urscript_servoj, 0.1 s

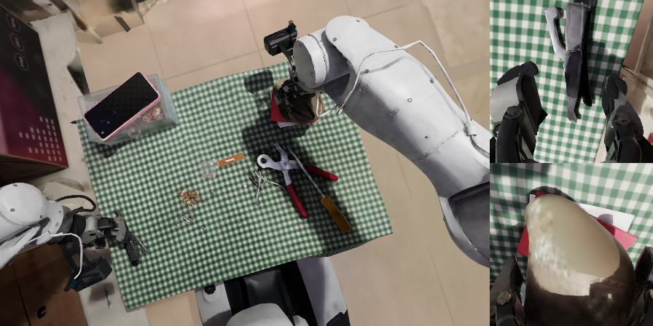R joints -22 -62 17 -52 -20 17 70, 528 -247 57, 9 2 -100, 12 -99 -1, 101. L joints -7 -57 55 -72 123 -15 58, 316 292 59, -45 -15 -88, -17 98 -8, 55. Camera 374 -71 683, 3 0 -100, -29 -96 -1
servoj([-0.3863, -1.0888, 0.2968, -0.9018, -0.3431, 0.2937, 1.2266]) # right
rq_move(40) # right
servoj([-0.1293, -0.9874, 0.9615, -1.2554, 2.1446, -0.2678, 1.0064]) # left
rq_move(139) # left

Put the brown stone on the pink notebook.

servoj([-0.3948, -1.1032, 0.2940, -0.8799, -0.3442, 0.2849, 1.2120]) # right
rq_move(95) # right
